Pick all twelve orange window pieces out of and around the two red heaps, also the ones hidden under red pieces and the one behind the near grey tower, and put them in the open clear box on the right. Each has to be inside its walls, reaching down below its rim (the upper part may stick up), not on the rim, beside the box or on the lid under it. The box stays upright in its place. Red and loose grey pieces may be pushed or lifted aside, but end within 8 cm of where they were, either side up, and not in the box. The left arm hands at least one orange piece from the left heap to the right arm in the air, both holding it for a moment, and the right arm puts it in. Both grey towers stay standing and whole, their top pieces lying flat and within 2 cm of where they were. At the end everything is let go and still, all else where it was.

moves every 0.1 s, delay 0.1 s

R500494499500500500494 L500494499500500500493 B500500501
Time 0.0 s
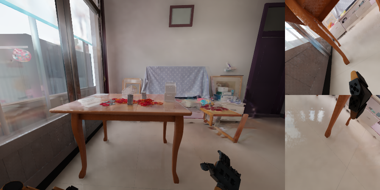C511 R631667398485568572401493486150e631640289 L376700374471541586596507529151e362645281 E500512

R500488499500500500494 L500488499500500500493
R501486499 L500486499
R501486499 L500486499
R501487498 L499486499e489498496
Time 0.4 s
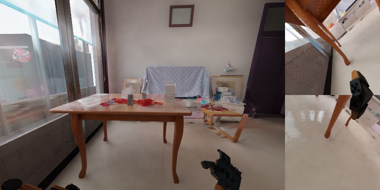C511 R631662397485568572401493486145e633640288 L376694373471541586596507529145e361645281 E500512

R500487498 L499486499e487498496
R500486499 L500487498
R501487499 L500488499
R501487499500500500495 L499487500500500500495
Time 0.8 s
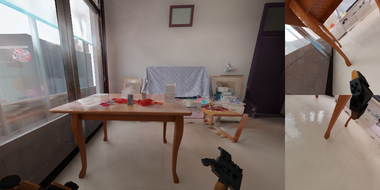C511 R631656397485568572401493486145e636640288 L376688372471541586596506529145e358644280 E500512

R500487499500500500495 L500486499500500500495e488497498
R500486498 L500486499e486497497
R501486498e508497504 L499487498
R501487499e508497504 L499486499
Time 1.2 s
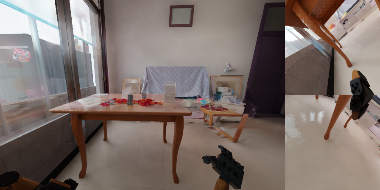C511 R632650396485568572401493486139e638640288 L376682372471542586596506529140e354643280 E500512

R500486499 L500486499
R500486499 L500486500e487496499
R501487499 L500487500e484495498
R501487499500500500495 L500488498500500501494
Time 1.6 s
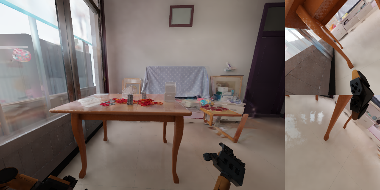C511 R632644396485568572401493486139e640639289 L376676372471542586595506529139e352642280 E500512

R500487499500500500495 L500487499500500500494
R500486498 L500486499
R500486498 L499486499e486495500
R501487499 L499486500e483494499
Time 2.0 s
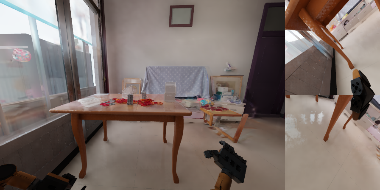C511 R632638395485568572401493486133e642639290 L376670371471542586595506529133e349641281 E500512

R501486499 L500487498
R500486499 L500486499
R500487499 L500487500
R500487499500500500494 L500487499501500500494e486494501
